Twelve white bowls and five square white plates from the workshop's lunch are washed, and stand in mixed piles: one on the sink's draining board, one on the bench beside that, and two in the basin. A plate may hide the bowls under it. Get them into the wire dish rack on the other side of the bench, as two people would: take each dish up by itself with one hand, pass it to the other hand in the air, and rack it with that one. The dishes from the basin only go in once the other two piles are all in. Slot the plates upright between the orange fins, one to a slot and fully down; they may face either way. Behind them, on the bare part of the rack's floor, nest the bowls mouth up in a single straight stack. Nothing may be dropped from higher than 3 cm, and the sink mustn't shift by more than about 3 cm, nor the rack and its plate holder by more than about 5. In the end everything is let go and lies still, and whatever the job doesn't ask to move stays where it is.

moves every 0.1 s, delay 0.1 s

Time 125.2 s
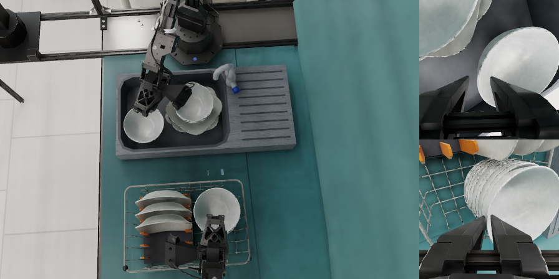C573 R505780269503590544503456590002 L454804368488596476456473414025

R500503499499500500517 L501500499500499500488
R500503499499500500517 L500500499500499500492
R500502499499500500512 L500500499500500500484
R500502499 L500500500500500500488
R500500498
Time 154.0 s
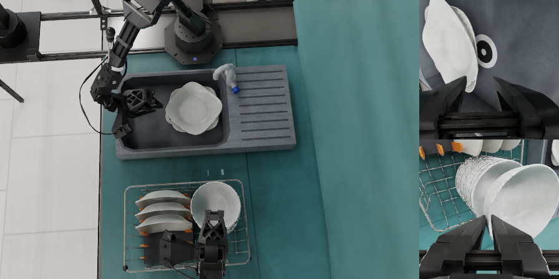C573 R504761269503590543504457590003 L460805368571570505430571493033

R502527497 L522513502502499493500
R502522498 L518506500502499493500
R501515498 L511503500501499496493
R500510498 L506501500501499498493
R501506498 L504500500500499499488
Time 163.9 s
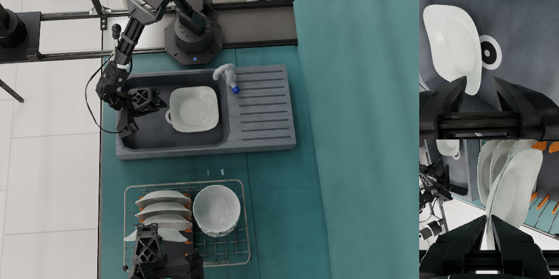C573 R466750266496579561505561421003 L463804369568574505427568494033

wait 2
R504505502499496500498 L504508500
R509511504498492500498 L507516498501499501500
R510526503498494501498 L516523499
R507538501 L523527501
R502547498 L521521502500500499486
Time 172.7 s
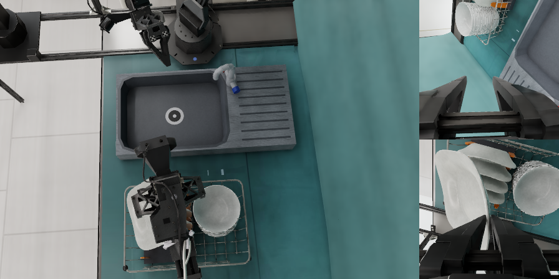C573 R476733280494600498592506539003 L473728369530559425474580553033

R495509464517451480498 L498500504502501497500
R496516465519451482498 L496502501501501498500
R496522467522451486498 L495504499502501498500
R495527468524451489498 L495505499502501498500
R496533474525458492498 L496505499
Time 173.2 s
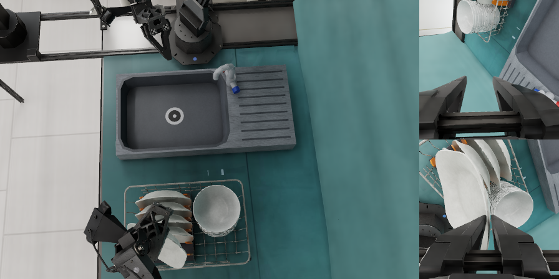C573 R471737265510594532533467588003 L474726371531559425474581553033

R496538478525464495498 L496505499502501498500
R499536487519478496498 L496505499
R501530494513488497498 L498504500
R503520500506497497498 L499503500
R504511502503500498498
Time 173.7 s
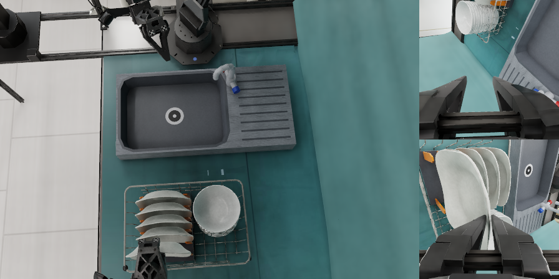C573 R468748257494580559495440580003 L473726371531559426475580554033

R504508502
R503507502
R503506501500502497498
R503506501500502497498
R502505501
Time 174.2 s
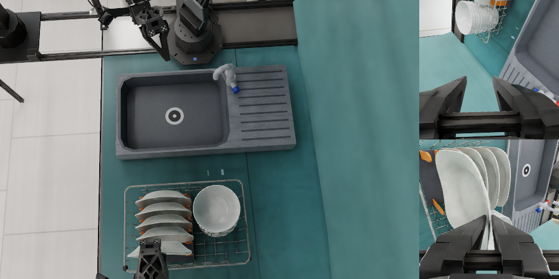C573 R469749257495579561495439579003 L473726371531560426476580554033

R502504501
R501502501
hold
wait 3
R497505503501499500498
R493511507502499499498
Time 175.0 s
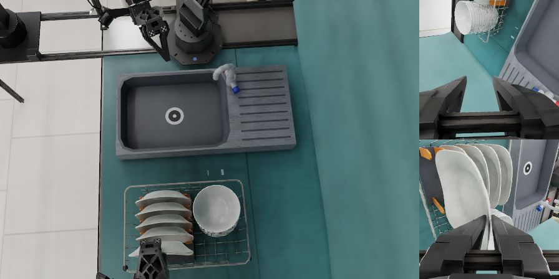C573 R469750258496579561494439579003 L473727371531560426476580555033

R494527505
R496541502
R498547499
R498548498499498500498
R498538498
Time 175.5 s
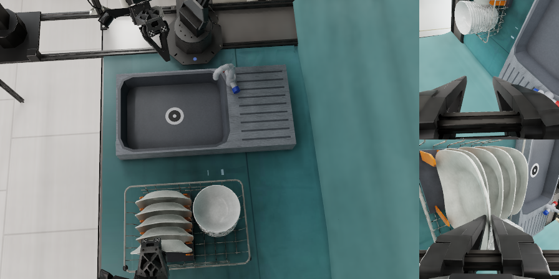C573 R468765259497579562494438578003 L473727371531560426476580555033

R499528500498499500498
R500517501
R500511501
R500506501
hold
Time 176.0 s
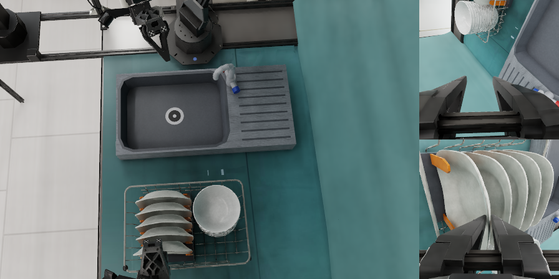C573 R467776259497580560492440579003 L473727371531560426476580555033

R500500501499500501514
R500500501499500501514
R500500501500500501510
hold
R500499498499500500505
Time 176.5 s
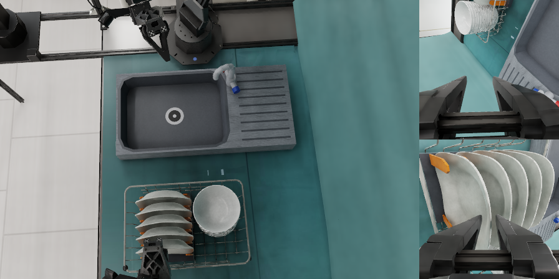C573 R467776259496580560492440579015 L473727371531560426476580555033

R500498498499500500505
R500492495
R500487491
R502474482498499499500
R505465473496499498500
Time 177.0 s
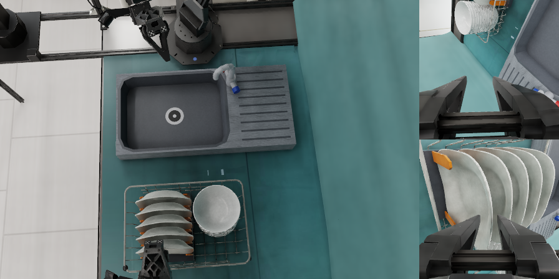C573 R468774257498581559492441580019 L473727371531560426476580555033

R516454462489499493500
R525447455483498488500
R529451455480499486500
R528456459481500486500
R520468470486500490500
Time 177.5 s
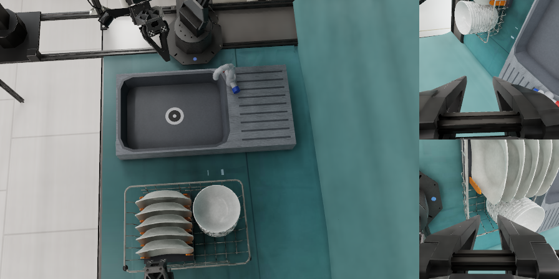C573 R477754240510590542486460590019 L473727371531560426476580555033

R513478479490500493500
R505489489495500496500
R501495495497499498500
R499498498
R499499499
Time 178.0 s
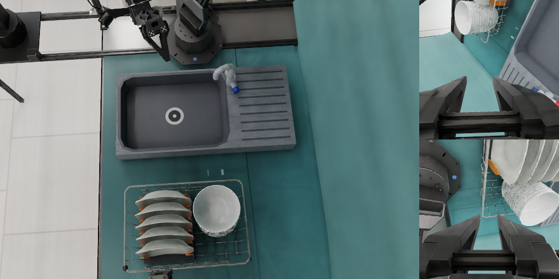C573 R481748234517593532484471594019 L473727371531560426476580555033

hold
hold
hold
hold
hold
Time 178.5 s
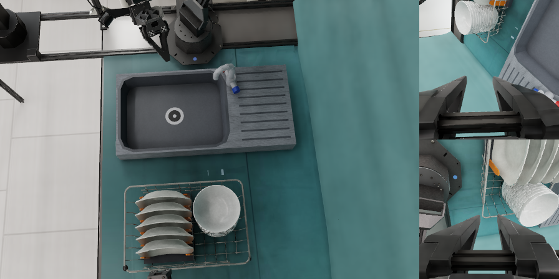C573 R481747233517593531483471594019 L473727371531560426476580555033

hold
hold
hold
hold
hold
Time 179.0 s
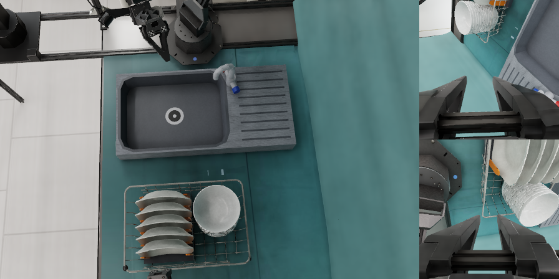C573 R481747233517594531483472594019 L473727371531560426476580555033

hold
hold
hold
hold
hold
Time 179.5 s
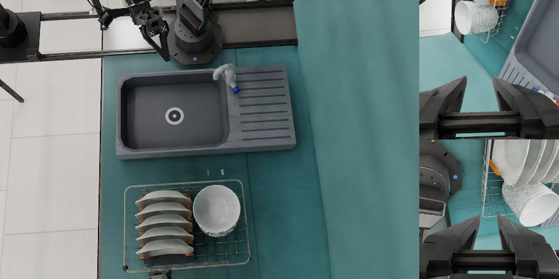C573 R481747233517594531483472594019 L473727371531560426476580555033

hold
hold
hold
hold
hold
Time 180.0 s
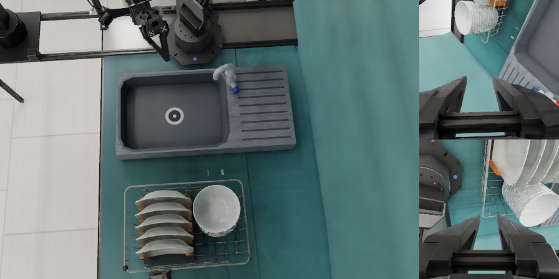C573 R481747233517594531483472594019 L473727371531560426476580555033

done
